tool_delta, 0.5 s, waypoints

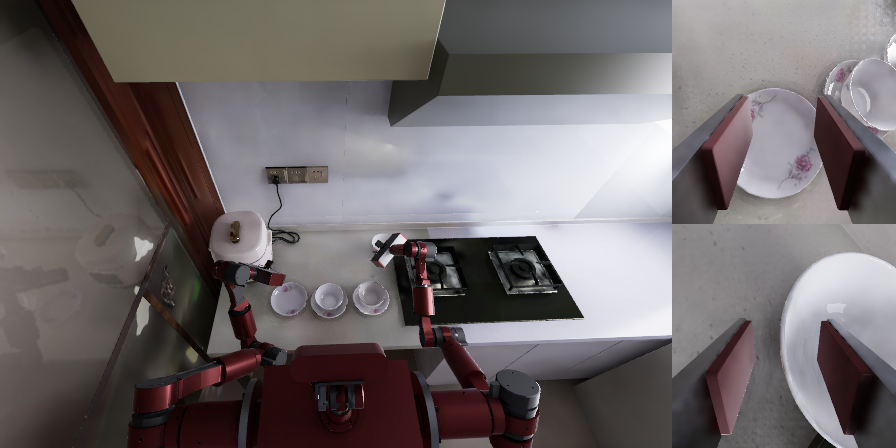R 206 1145 838, -28 78 56, 65 -27 71, 34. L -208 1032 628, 46 79 40, 85 -27 -45, 34. Camera 1201, 1 75 66, 100 -1 0

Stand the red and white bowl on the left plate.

R499500508500500500466 L500500500500500500501
